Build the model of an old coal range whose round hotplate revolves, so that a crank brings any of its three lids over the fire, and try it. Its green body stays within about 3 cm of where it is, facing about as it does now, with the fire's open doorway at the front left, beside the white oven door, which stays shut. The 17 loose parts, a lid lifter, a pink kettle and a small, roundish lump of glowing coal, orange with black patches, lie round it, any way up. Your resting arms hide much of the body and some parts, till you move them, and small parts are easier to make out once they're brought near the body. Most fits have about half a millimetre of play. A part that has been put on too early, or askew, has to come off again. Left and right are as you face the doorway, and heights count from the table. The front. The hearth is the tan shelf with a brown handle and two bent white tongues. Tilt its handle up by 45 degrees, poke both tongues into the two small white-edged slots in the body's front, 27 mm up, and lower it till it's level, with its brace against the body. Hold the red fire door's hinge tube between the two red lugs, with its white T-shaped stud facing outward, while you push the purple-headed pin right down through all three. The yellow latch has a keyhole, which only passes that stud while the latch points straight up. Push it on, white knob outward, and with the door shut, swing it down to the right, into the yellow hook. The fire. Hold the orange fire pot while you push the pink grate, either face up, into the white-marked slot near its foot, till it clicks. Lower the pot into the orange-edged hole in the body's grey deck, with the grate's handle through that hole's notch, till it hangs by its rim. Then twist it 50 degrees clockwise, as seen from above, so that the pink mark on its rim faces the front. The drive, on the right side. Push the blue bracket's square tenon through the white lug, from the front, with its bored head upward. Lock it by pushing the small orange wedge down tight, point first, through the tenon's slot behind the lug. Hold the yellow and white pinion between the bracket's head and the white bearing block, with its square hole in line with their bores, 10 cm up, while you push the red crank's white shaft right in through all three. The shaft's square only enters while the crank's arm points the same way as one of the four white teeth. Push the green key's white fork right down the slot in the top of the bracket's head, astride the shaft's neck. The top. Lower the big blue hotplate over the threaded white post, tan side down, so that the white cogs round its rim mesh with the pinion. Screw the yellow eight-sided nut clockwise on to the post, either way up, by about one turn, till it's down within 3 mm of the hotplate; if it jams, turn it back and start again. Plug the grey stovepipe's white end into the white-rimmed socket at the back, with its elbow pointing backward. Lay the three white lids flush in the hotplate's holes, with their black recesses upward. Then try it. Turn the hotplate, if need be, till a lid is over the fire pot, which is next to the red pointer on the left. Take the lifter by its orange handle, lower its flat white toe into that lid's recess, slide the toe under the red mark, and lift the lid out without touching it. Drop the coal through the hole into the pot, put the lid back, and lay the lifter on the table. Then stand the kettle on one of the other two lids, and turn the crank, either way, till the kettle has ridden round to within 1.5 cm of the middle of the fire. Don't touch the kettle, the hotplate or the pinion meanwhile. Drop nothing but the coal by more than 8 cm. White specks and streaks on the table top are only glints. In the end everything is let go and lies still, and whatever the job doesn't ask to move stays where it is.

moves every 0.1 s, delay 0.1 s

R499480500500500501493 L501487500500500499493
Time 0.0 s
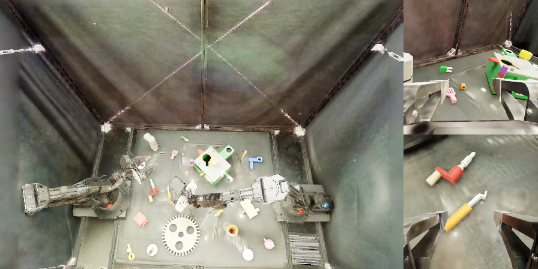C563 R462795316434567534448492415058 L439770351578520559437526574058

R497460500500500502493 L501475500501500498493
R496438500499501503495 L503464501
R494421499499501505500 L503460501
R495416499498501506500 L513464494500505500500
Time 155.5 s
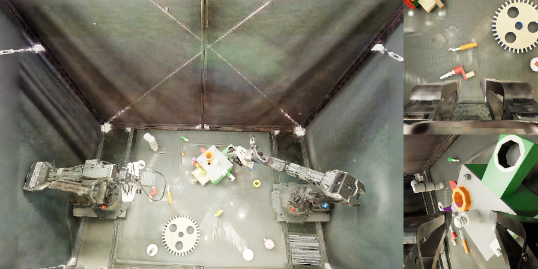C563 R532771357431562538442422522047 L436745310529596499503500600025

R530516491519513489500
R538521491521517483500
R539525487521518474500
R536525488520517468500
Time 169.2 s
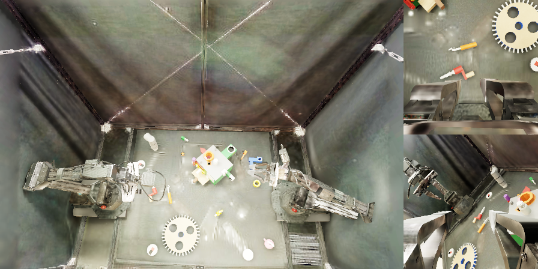C563 R549732329406514533468427440046 L436745310529596499503500600025

R506534518487517504500
R510538516485519501500
R512545516481523495500
R514550515480526490500
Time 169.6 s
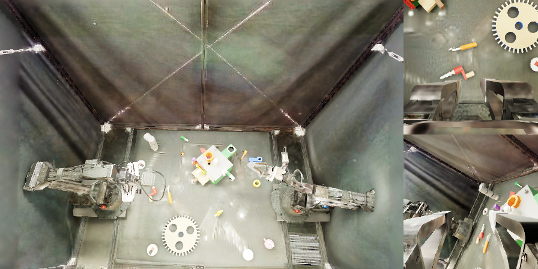C563 R551741337415511552467413464046 L436745310529596499503500600025

R515551513485527482500
R516548512490527476500
R519552510498522470500
R522557509503516467500
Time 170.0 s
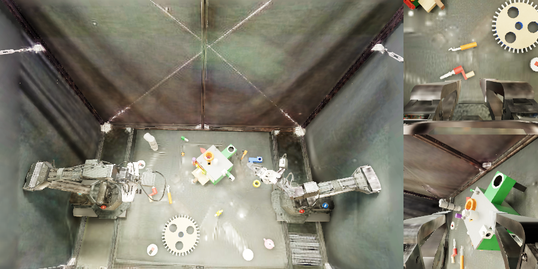C563 R556758342441538572443418497046 L436745310529596499503500600025

R523561507507507464500
R522562506508501463500
R522559504508498463500
R523555503508497463500
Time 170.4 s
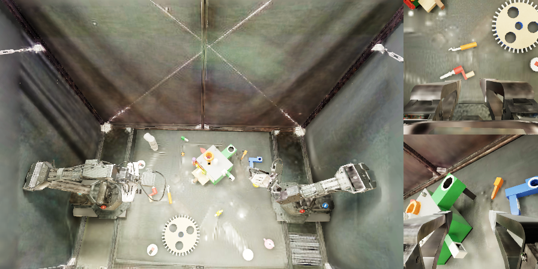C563 R563779344469552579415447502046 L436745310529596499503500600025

R519549501508496466500
R515544499507495468500
R513536499506495473500
R511529500505495478500
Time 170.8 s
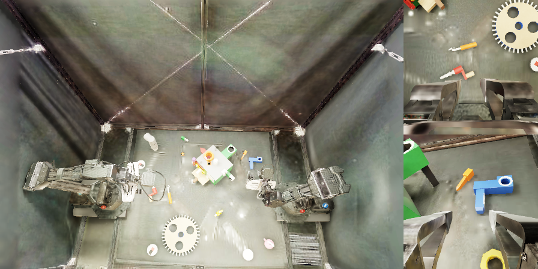C563 R569796345489555583401484497046 L436745310529596499503500600025

R507517499504496486500
R504506499502497493500
R502500500501498497500
R502499501
